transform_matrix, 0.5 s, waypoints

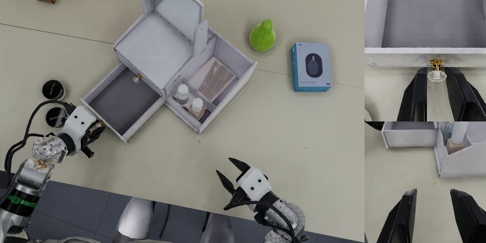R 232 -59 107, 46 78 -43, 86 -51 -1, 35. L 254 259 33, 63 -31 -71, -44 -90 0, 18. Camera 141 14 853, 21 6 -98, 28 -96 0
right matrix: 0.222 0.862 0.455 0.232 0.364 -0.506 0.782 -0.059 0.905 -0.008 -0.426 0.107; gripper: 0.035
left matrix: 0.636 -0.442 0.633 0.254 -0.317 -0.897 -0.308 0.259 0.704 -0.005 -0.711 0.033; gripper: 0.018

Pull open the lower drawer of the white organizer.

right matrix: 0.222 0.863 0.453 0.232 0.364 -0.505 0.783 -0.059 0.904 -0.009 -0.427 0.107; gripper: 0.036
left matrix: 0.642 -0.439 0.629 0.251 -0.313 -0.899 -0.307 0.260 0.700 0.000 -0.714 0.033; gripper: 0.000
